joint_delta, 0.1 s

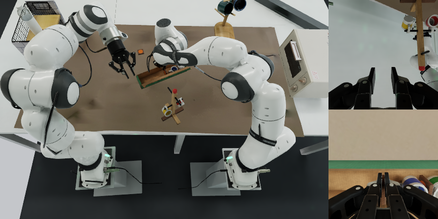R joints 28 32 13 -90 -8 121 19, 531 32 50, -2 1 -100, 43 -90 -2, 7. L joints 0 2 -12 -111 -40 62 -41, 322 185 286, -78 -46 -42, 51 -86 0, 29. Camera -203 21 1079, 40 0 -92, 1 -100 0

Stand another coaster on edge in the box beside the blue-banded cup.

R501486496478495511501493 L500499500498499502502499
